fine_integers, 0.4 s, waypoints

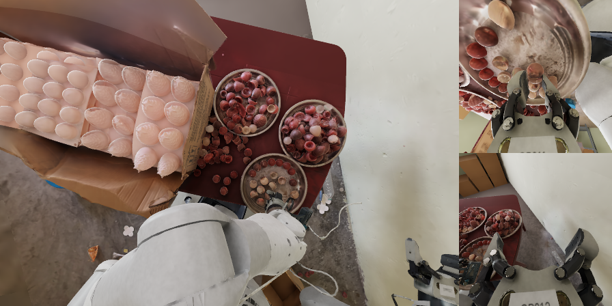R 456 -350 297, 92 25 -29, 25 -97 -2, 126. L 306 -47 39, 16 -3 -99, -97 -18 -16, 26. Camera 389 200 704, -3 -2 -100, 53 -85 0
45554,-35007,29740,-23829,-2908,-17586,12620,30632,-4676,3867,-23390,19623,-2268,2635

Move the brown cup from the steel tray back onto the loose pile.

45553,-35007,29740,-23829,-2908,-17587,12620,30695,-4877,3766,-23455,19511,-2278,4135
